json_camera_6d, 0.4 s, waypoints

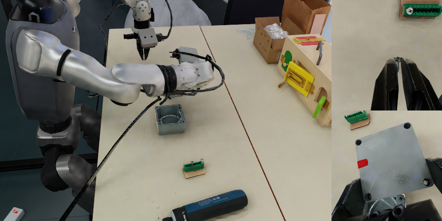R 28 -61 854, -30 13 95, 92 -24 32, 75. L -73 -179 1003, 1 81 59, -95 19 -24, 6. Camera 580, 1 -76 -65
{"right": {"position": [0.028, -0.061, 0.854], "rotation": [-0.265, -0.963, 0.046, 0.918, -0.237, 0.319], "gripper": 0.075}, "left": {"position": [-0.073, -0.179, 1.003], "rotation": [0.307, 0.560, -0.770, -0.952, 0.187, -0.244], "gripper": 0.006}}

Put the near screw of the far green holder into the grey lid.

{"right": {"position": [0.028, -0.061, 0.854], "rotation": [-0.265, -0.963, 0.046, 0.917, -0.237, 0.320], "gripper": 0.060}, "left": {"position": [-0.067, -0.210, 0.944], "rotation": [0.355, 0.185, -0.916, -0.919, 0.246, -0.307], "gripper": 0.002}}
